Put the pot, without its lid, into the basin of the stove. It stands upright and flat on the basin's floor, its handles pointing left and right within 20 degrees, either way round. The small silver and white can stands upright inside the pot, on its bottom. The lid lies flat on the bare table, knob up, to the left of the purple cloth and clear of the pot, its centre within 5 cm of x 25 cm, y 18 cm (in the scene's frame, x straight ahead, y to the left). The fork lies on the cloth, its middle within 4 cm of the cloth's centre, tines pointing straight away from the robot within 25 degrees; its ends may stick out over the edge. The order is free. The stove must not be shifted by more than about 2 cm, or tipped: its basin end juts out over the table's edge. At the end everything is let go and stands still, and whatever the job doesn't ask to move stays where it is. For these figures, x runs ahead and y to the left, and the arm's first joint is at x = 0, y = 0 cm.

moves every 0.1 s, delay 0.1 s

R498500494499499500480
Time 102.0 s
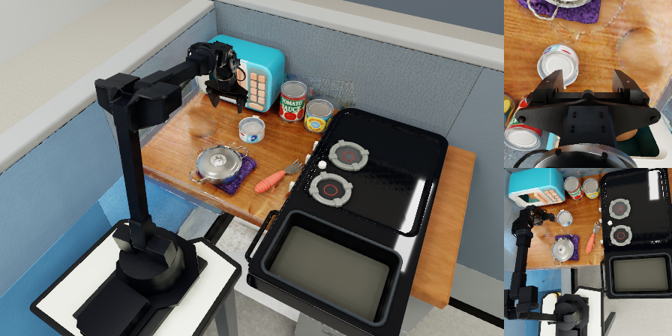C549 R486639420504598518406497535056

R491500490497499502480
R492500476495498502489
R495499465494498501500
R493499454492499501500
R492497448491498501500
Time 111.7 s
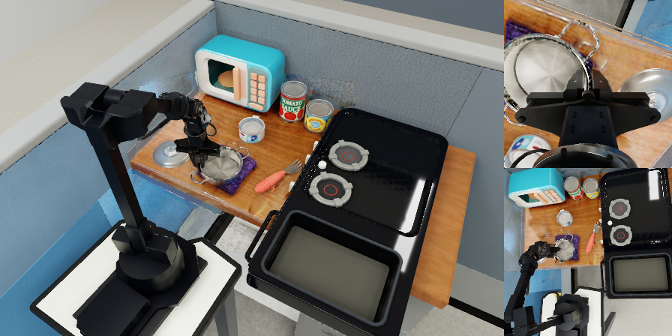C549 R470658392501600501401501516010

R500500500499500500491
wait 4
R502488504502501500491
R504477506504502500491
R515463498502506499491
R527452493503510497491
R542454485504519497491
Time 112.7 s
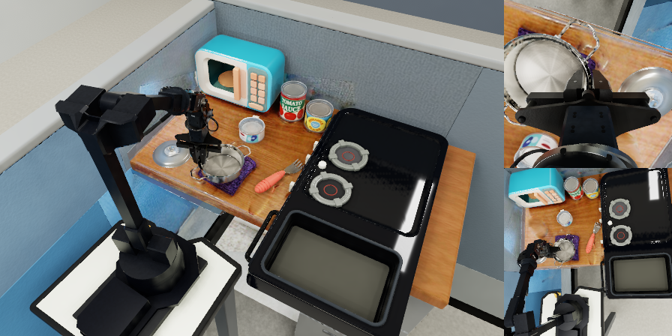C549 R472651390499600498402500522010

R552462477503524498491
R560478468501529499491
R562490463500531499491
R559496457500531499491
R557497454500531499491
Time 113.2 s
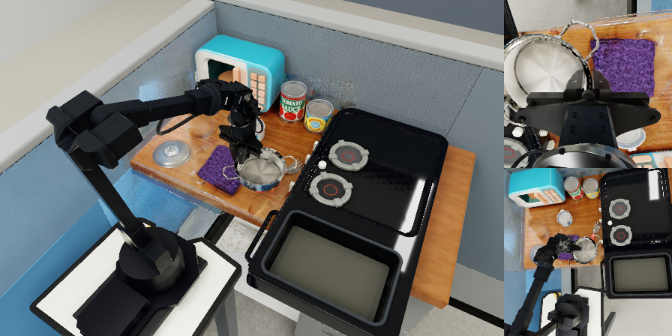C549 R496640377500600500421500561010

R555497449500531499491
R553497447500531499491
R548499447500529498491
R543501448500527498491
R530513456500521500491
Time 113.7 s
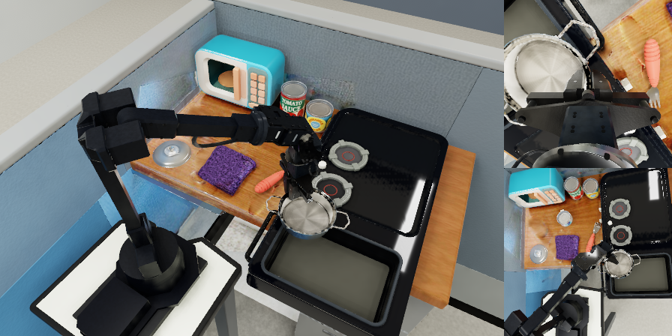C549 R521640353501600500461500592010

R517525466499515501491
R509531480499508501491
R504532490499503500491
R500527496
R499521498499497500491
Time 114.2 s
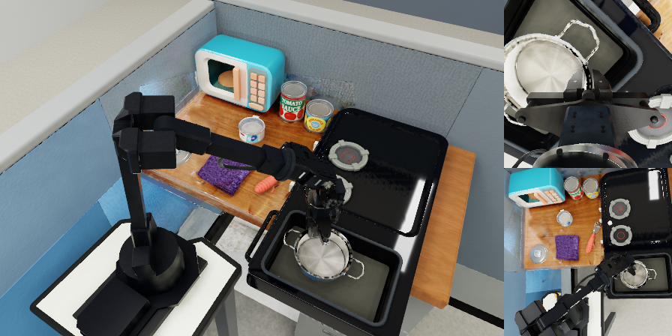C549 R528652342500600500479500598009

R500513498
R500508498
R501503499500499499515
R501500499500499499515
R500500498500499499512
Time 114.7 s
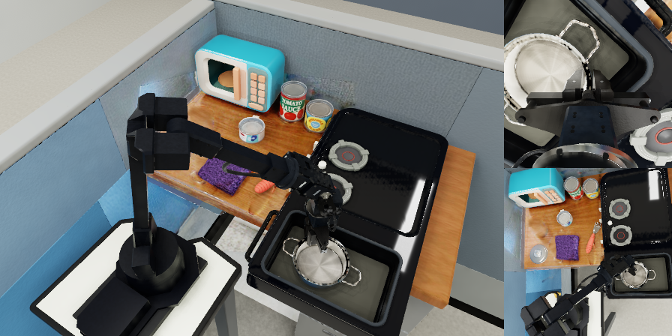C549 R528657342501600499479501598016

hold
hold
hold
hold
hold
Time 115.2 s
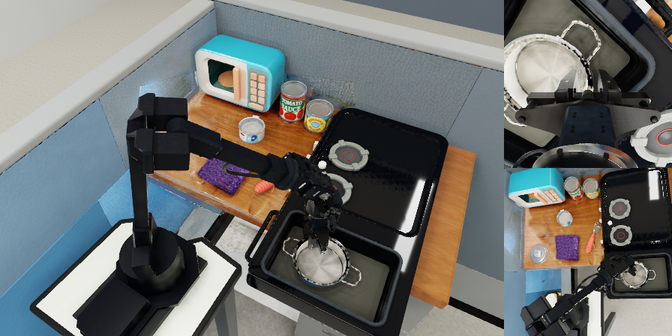C549 R528658341501600499479501598023

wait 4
R503487501500500498500
R507475501500500497500
R503466505
R500461509500499498500
R490471519500493499520
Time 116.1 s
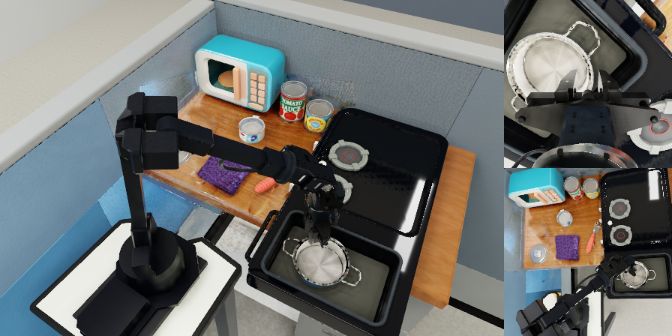C549 R528651341500600499478501598023

R481483527500489501520
R473492544501483501511
R470496555502479500500
R465503560500476501500
R463507559499475502500
